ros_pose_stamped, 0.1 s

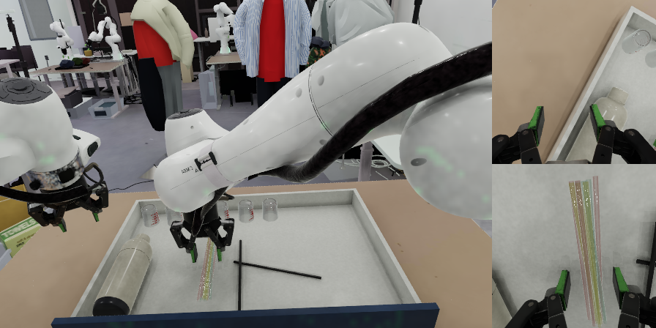R 480 81 37, 0 0 -100, -1 -100 0, 50. L 469 341 158, 37 20 -91, 49 -87 0, 55. Camera -97 -48 556, 89 4 -45, 1 -100 -7
right_pose: {position: {x: 0.4802, y: 0.0813, z: 0.0366}, orientation: {x: -1.000, y: 0.003, z: 0.000, w: 0.000}}
right_gripper: {position: 0.0497}
left_pose: {position: {x: 0.4687, y: 0.3412, z: 0.1578}, orientation: {x: -0.945, y: -0.245, z: -0.209, w: 0.052}}
left_gripper: {position: 0.0545}

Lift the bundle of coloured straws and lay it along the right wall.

right_pose: {position: {x: 0.4811, y: 0.0816, z: 0.0304}, orientation: {x: -1.000, y: 0.004, z: -0.002, w: 0.000}}
right_gripper: {position: 0.0499}
left_pose: {position: {x: 0.4687, y: 0.3413, z: 0.1578}, orientation: {x: -0.945, y: -0.246, z: -0.209, w: 0.052}}
left_gripper: {position: 0.0546}
